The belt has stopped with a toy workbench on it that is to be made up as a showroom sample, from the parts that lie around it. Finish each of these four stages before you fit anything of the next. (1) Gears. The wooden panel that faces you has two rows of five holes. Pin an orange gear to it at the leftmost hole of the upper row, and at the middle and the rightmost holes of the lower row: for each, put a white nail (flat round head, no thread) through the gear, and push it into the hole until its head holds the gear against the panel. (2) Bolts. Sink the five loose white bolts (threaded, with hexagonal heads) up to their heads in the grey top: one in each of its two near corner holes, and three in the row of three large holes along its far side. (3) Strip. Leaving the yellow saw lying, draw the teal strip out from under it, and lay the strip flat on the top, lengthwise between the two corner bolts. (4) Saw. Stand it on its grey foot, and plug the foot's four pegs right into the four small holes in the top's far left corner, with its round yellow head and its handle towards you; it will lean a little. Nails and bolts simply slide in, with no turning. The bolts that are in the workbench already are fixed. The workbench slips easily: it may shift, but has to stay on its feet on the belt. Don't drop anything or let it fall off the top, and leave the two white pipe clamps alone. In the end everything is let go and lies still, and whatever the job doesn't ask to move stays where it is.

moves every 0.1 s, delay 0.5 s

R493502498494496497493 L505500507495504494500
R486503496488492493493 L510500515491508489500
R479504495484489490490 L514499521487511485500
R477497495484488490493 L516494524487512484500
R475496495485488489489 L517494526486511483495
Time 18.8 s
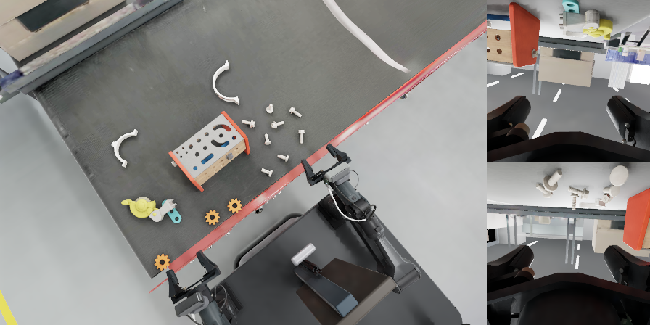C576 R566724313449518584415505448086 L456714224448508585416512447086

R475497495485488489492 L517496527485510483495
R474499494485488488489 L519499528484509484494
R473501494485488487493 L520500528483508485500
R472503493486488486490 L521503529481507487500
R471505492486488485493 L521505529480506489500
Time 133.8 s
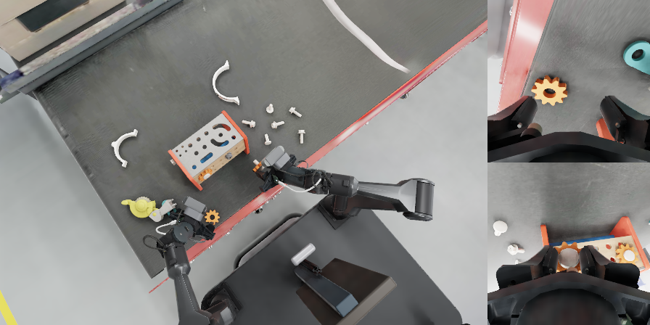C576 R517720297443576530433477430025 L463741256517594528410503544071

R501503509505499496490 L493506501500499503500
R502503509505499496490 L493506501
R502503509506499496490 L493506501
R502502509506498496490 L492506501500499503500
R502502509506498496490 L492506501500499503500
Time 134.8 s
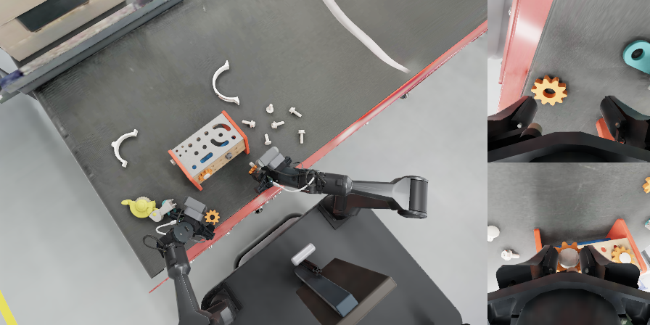C576 R514721296444578527432475431025 L463741256517594528411503545071

R502502510507499496490 L494506501
R502502510507498496490 L495505500
R502502510507498496490 L495505500
R502502511507498496490 L495505500
R501502510507498496490 L496505500
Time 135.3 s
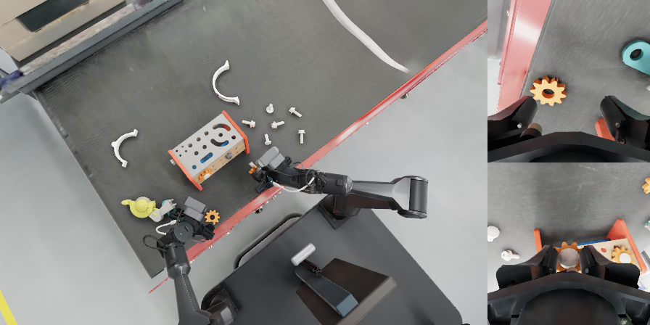C576 R514721296444579527432475431025 L463741256516595528411502545071

R501502510507498496490 L496505500
R501502510507498496490 L496505500
R502502510507498496490 L495505500
R502502510507498496490 L495505500
R502502510507498496490 L496504500
R502502510507498496490 L497504499
R502502510507498496490 L498504499
R501502509506498496490 L497503499
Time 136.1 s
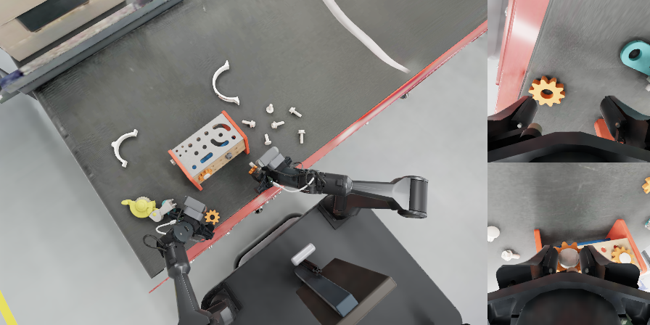C576 R514721295444579527432475431025 L462741256516595529410501545071

R501502506504499497490 L497503499
R500501504 L498503499
R501500503 L498504499
R501500503 L497504499
R501500503 L497503499
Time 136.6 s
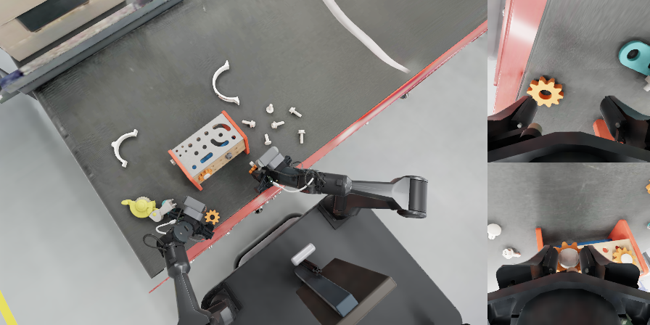C576 R514721296445579528432478430025 L462742256515595529410501545071

R501500503 L498503499
R501500503 L498504499
R501500503 L498504499
R500500502 L497503499
L497503499
L498504499
L498504499
R487504494497500499490 L498503499
R474508488494500497490 L497504499
R465511483491500496490 L497504499
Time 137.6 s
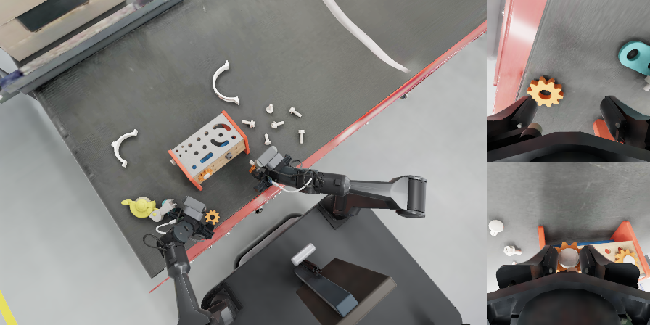C576 R514722297447579530432481429025 L462742256515595529410501544071

R464513480491501496490 L498503499
R468513481491501496490 L498503499
R474512484493501497490 L498503499
R480509486494501498490 L497503499
R487505489495501499490 L497504499
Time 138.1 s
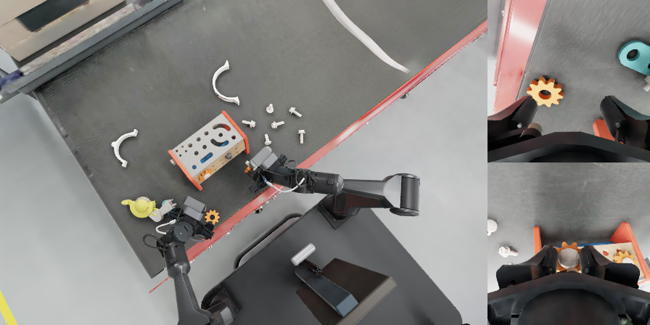C576 R509723297449581528432481429025 L462742256515595529410501544071

R490502495496501499490 L498503499
R492501500 L498503499
R493500502 L498503499
R494499503 L499503499
R495498503 L499503499
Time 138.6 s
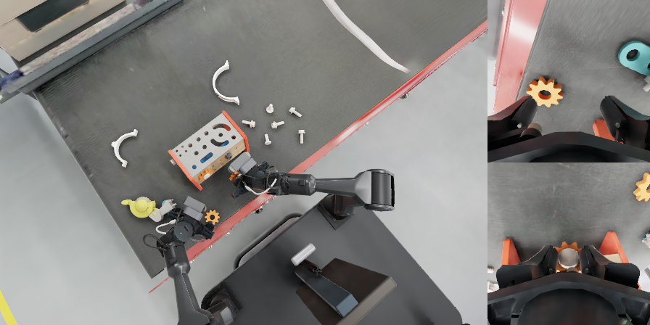C576 R497729291454586521431480431025 L462742256515595529410501544071

R495497503 L498503499
R494496503 L498503499
R495495502 L499503499
R497494501 L499503499
R499493499 L498503499
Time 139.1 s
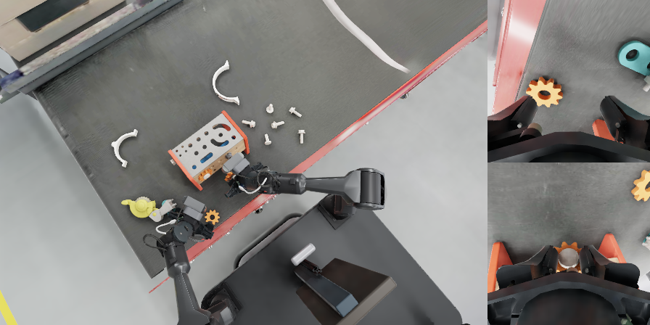C576 R493732291456588519430480431025 L462742256515595529410501544071

R499492499499500503490 L498503499
R499492499499500503490 L499503499
R499492499499500503490 L499503499
R500492498499500503490 L498503499
R500492498499500503490 L498503499
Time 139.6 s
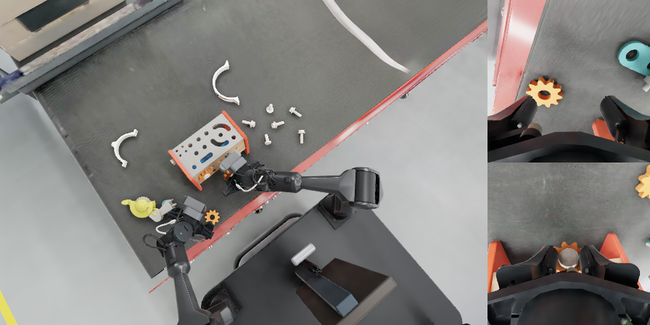C576 R491733293457588519430480431025 L462742256515595529410501544071

R500492499 L498503499
R500492499 L499503499
R500492499 L499503499
R500492499 L499503499
R500493499 L499503499
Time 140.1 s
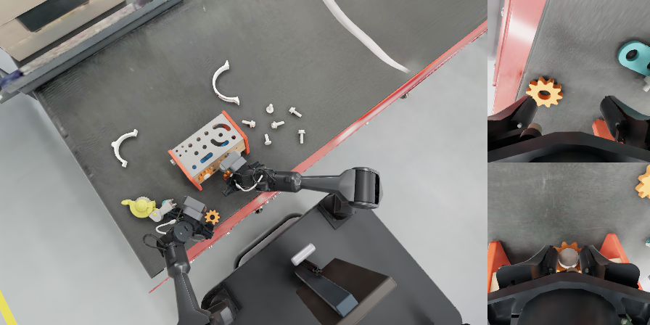C576 R491733293457588519430480431025 L462742256515595529410501544071

R500493499 L499503498
R500493499 L500502499
R500493499
R500493499
R500494499
R500496500
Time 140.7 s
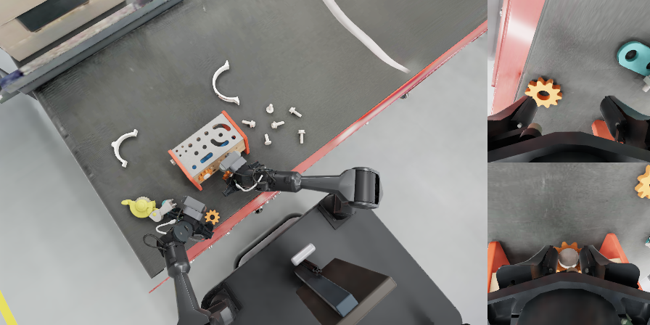C576 R491733293456588519430480431025 L462742256514595529410500544071

hold
hold
hold
hold
R499501503
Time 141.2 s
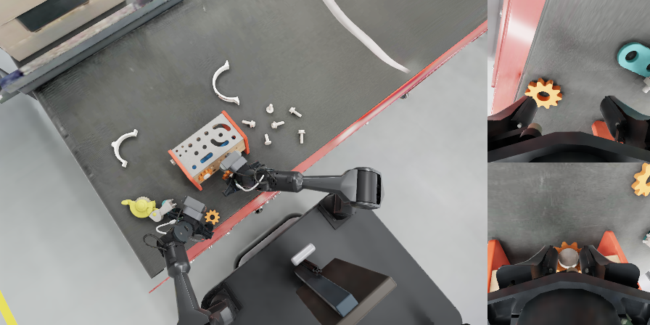C576 R491732292455587518430479432025 L462742256514595529410500544071

R497502505
R496503506
R495504507
R495506507
R495508507
R496507505
R497506502
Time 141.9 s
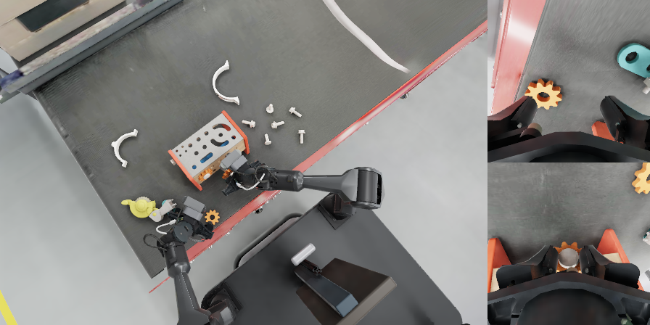C576 R491731293454587518430478432025 L462742256514595529410500544071

R498505500
R498504500
R498504500
R498504500
R499505500
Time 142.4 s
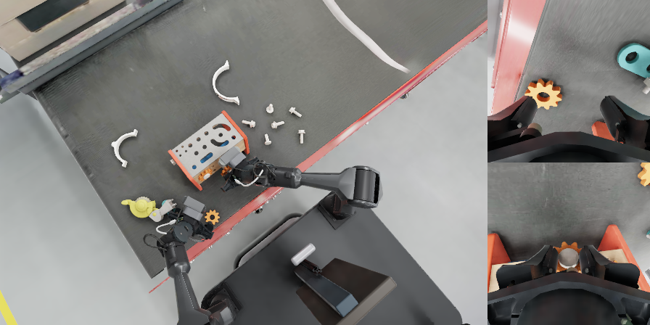C576 R490732296454587519431478432025 L461742256514595529410500544071

R499505500
R499504500
R499503500
R499503499
R500503499
R500503499
R500503500
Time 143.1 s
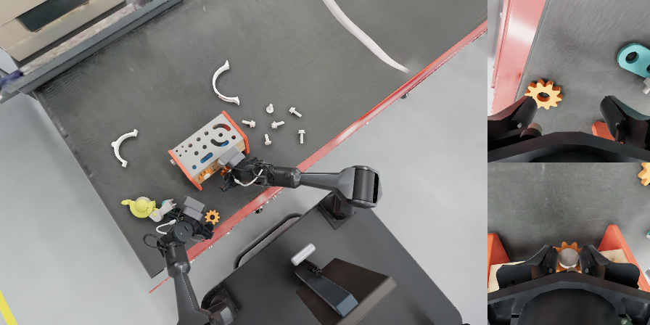C576 R489732296454587518431478431025 L461742256514595528410500544071

R500503500
R500503500
R500503499
R500503499
R500503499
R500503499
R500503500
R500503499
R499503499
R500503499
R500504499
R499505499499501499490
R500505499
R500505499
R500503499
R500503499
R500503499
R500503499
R500502499
R500502499
R500502499
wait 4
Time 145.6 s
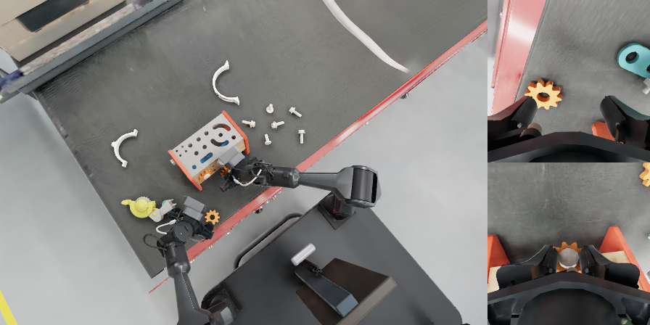C576 R489733296455587518430478432025 L461742256514595528410500544071

R499502501
R498503503
R498504504
R498504506
R499504506
R500504506
R499503506499501498490
R498502506498504496490
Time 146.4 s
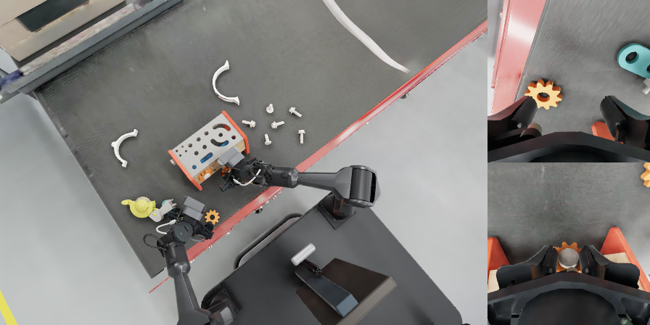C576 R489734296455588518430478433025 L461742256514595528410500544071

R497500505496506495490
R497498504495508494490
R498497504495508493490
R498497504495508493490
R500498503496506495490
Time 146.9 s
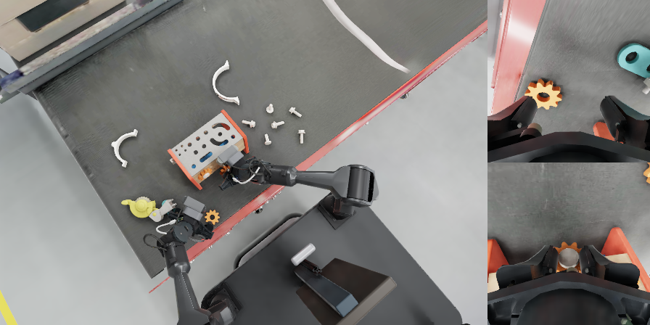C576 R488735297456588517429477433025 L461742256514595528410500544071

R502499503498504497490
R503500503
R503500503
R503500503
R504500503
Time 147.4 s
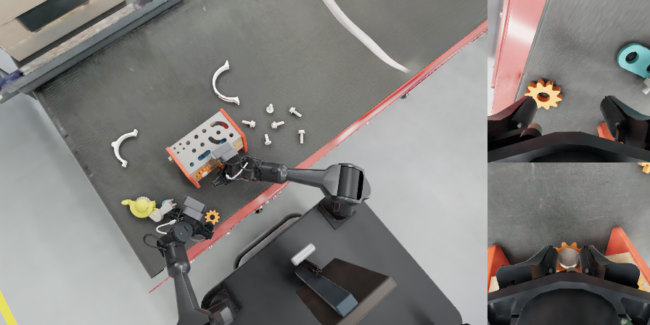C576 R486734298464592515422479441025 L461742256514595528410500544071

R504500503
R504500503
R504500503
R504499503
R504500503
R503500502
R502499501
R502499501
R502499501
R502499501
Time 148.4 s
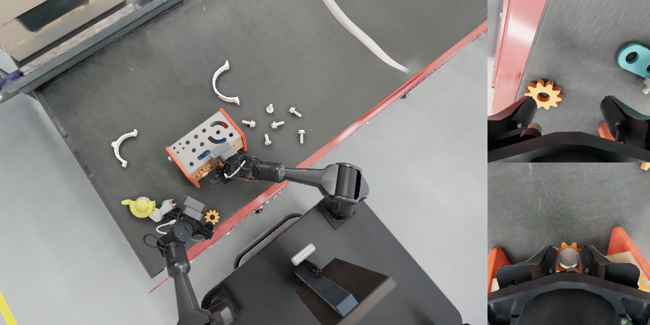C576 R486734298465593515420479444025 L461742256514595528410500544071

R502499501
R502499501
hold
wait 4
R502498497501498501490
R503497495502497502490
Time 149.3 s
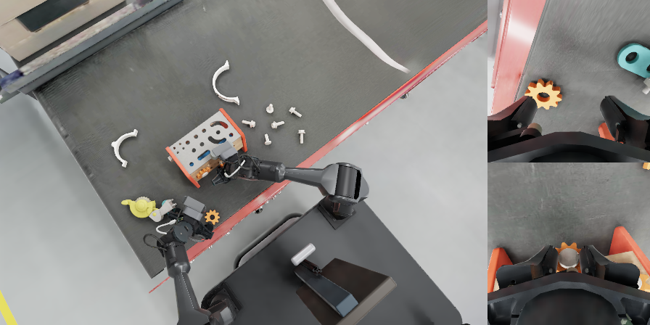C576 R486734299466593515420480444025 L461742256514595528410500544071

R504496494502496502490
R503493492506491507490
R502490490510486512490
R500492492508488511490
R497494494505492507490
R496496496502496504490
R496498497502497502490
R497498497501498502490
R497498498501498502490
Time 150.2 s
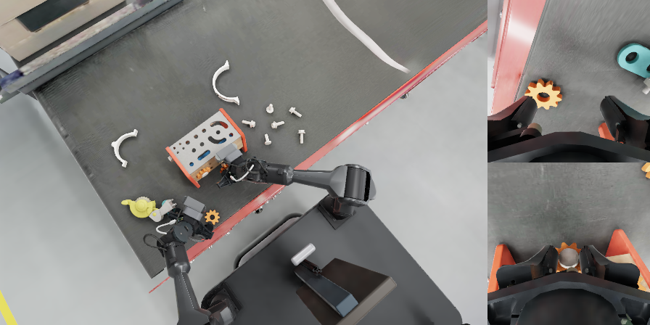C576 R489733297460590518425479437025 L461742256514595528410500544071

R497498497501498502490
R496498497501498502490
R496498497501498502490
R497498497
R497498497
